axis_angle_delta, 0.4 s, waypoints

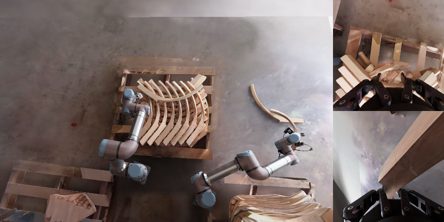R 798 -907 261, 42 -38 -83, -36 77 -53, 39. L 520 542 369, -1 0 -100, 89 46 -1, 65. Camera -1 -15 2353, 28 13 -95, 35 -94 -3

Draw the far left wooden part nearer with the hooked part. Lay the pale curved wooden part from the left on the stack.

right position: -10.6 4.2 -0.1; rotation: 0.29 0.62 0.73 1.7; gripper: 0.0
left position: -13.1 11.0 3.3; rotation: 0.00 0.00 1.00 7.8; gripper: 6.5
